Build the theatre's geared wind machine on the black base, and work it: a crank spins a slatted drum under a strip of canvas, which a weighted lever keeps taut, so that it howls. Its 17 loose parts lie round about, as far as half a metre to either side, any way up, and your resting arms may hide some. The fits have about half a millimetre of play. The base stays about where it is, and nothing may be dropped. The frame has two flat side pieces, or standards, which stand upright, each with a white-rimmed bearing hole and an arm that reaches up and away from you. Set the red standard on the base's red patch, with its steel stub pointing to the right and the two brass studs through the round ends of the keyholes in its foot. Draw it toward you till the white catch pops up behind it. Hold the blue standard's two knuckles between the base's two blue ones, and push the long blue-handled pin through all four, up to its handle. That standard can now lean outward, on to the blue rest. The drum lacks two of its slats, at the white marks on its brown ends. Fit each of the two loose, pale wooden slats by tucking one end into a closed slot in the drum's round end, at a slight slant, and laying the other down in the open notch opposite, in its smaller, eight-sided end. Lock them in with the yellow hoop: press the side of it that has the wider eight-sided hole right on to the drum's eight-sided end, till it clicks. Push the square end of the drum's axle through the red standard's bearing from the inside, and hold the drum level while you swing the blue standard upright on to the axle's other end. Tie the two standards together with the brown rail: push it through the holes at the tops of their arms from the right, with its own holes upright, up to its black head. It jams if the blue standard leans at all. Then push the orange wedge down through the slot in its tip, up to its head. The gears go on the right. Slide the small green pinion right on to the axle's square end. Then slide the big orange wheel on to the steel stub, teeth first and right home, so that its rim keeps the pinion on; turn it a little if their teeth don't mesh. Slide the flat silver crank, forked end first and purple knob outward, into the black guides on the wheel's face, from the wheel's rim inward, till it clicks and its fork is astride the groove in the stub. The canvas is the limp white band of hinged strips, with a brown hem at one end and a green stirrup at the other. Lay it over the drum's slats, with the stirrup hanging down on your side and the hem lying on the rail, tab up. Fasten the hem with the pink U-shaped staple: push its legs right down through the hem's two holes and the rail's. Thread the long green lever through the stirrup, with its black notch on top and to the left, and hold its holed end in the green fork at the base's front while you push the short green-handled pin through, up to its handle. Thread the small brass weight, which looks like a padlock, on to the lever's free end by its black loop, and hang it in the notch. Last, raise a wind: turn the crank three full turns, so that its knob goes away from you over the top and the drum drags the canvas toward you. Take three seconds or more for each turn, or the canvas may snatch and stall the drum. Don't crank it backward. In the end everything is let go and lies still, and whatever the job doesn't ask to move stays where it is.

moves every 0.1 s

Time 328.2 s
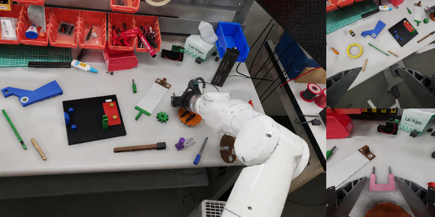C552 R558716427480571567596501528067e575611317 L403657351521594525593488467082e419574261

R507486490
R510482488
R518475488
R525471488500502500500
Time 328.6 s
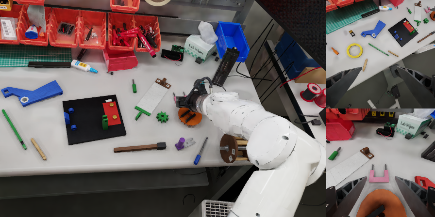C552 R562709423480571567596501527067e578604312 L403657351521594525593488467082e419574261

R535467490500504500491
R541467491501504500491
R542474494501504500482
R538482495500504500486
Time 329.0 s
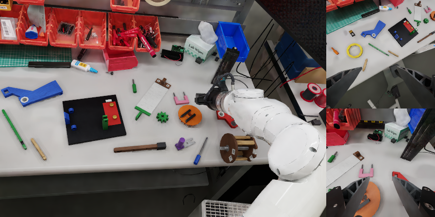C552 R577698419484572568597500523050e583598305 L403657351521594525593488467082e419574261

R536485496500504500493
R524489498e512500490
R526492498501503500487e513502491
R531494497501503501487
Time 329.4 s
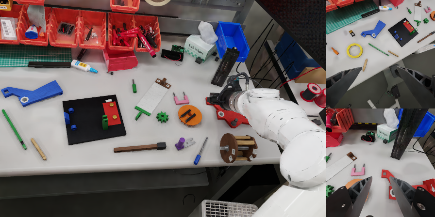C552 R588694418486571569598500519038e588598301 L403657351521594525593488467082e419574261

R539493496501504500493
R526496496500503500500
R526499496500503500492
R532502496500503500492
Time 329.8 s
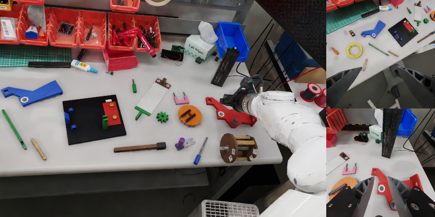C552 R599693416489571570599500516029e591599299 L403657351521594525593488467082e419574261

R540503495500505500500
R526504496500503501500
R525508496500503501500
R531512495500503500500
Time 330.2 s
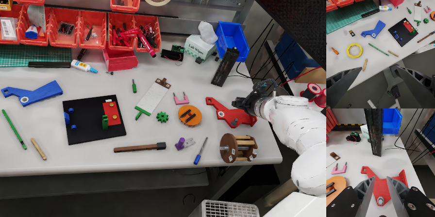C552 R611694415492571570599500511027e594602298 L403657351521594525593488467082e419574261

R537514494499504500500
R524510495
R520510496
R519511497500501500500
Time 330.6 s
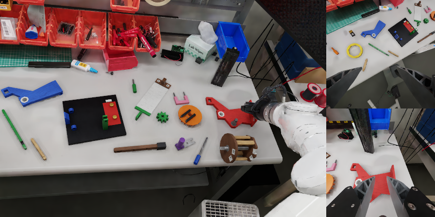C552 R620698414494571570600501509027e597606299 L403657351521594525593488467082e419574261

R521513496500502499500
R516511496
R511508497500502500500
R510507498
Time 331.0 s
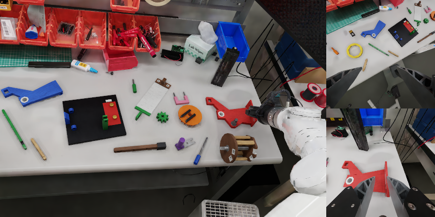C552 R626701413496571570600500507027e598609300 L403657351521594525593488467082e419574261

R508507498
R508506498
R507505499
R507505499
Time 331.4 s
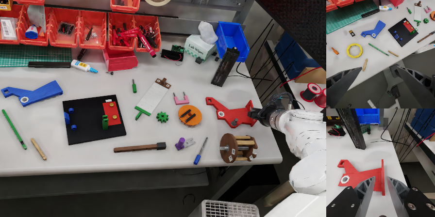C552 R629703412496571571600500506027e599611300 L403657351521594525593488467082e419574261

R506506499
R504505499
R502503499
hold
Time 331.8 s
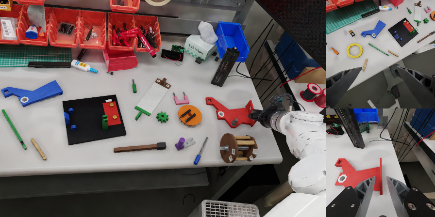C552 R630705412496571570600500506027e599612301 L403657351521594525593488467082e419574261

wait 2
R501503503
R500505506
R499508508
R498509509
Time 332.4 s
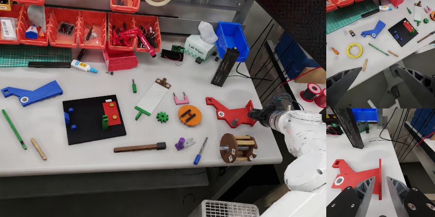C552 R630706415496571571600500506027e599615302 L403657351521594525593488467082e419574261

R499508507
R499507505
R499506505
R498506505
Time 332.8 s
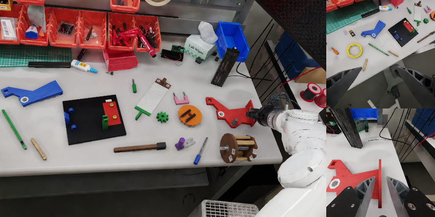C552 R630709417496571571600500506027e598618305 L403657351521594525593488467082e419574261

R499504504
R499504504
R499504505
R498504503
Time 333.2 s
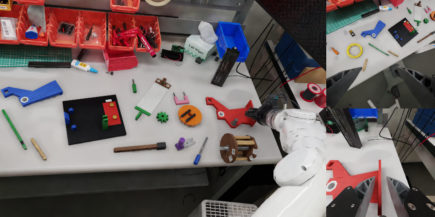C552 R630710418496571571600500506027e597620306 L403657351521594525593488467082e419574261

R498502501
hold
hold
R499500500500501500474
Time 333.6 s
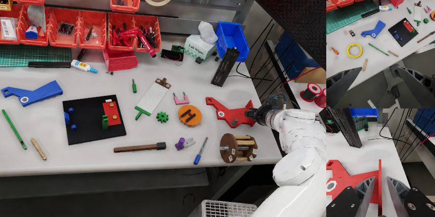C552 R630711418496571571600500506020e597620307 L403657351521594525593488467082e419574261

R499500500500501500474
R499499500500500500487
R500499501500500500495
R500499501500500500495
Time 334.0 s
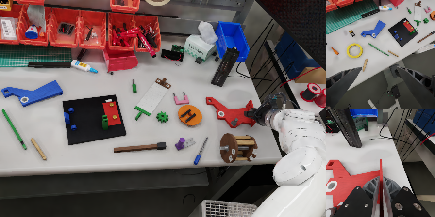C552 R630711418496571570600500505006e597620307 L403657351521594525593488467082e419574261

R501499500500500500495
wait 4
R500495500 L509500502501502501500
R500491500 L517501503502505503500
R493486499 L525501505503509504500
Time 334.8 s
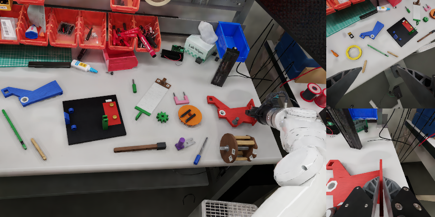C552 R630708418496571570600500505006e597618306 L407658352520595526592491462082e420573260

R486485498500499502495 L528501505504512505500
R476482496499497504495 L531501506506514507493
R469482495499496505495 L532501506506515508493
R477488497500497504495 L522501503503510505500
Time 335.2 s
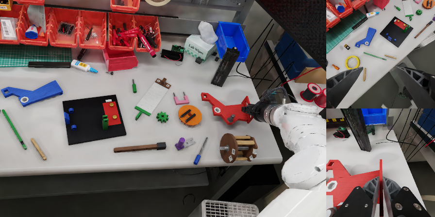C552 R621703417490571569600505508006e597612303 L418658355516594530584503446076e424571257

R476491496500496505495 L516501502503508504493
R469494492498495506495 L516501503505510505493
R464493492498495507495 L520501503505511506500
R463492493499495508495 L520501503504511506493
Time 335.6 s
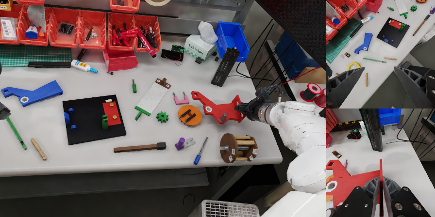C552 R609700414480572567598514514006e597609301 L425658356513593534575513435069e425571255

R462492492498494509495 L520501503504511506494
R462493492498494510495 L519501504504511505500
R477495496499496506495e504501496 L512501502503507503500
R476496495499496506495 L512501502503507504493
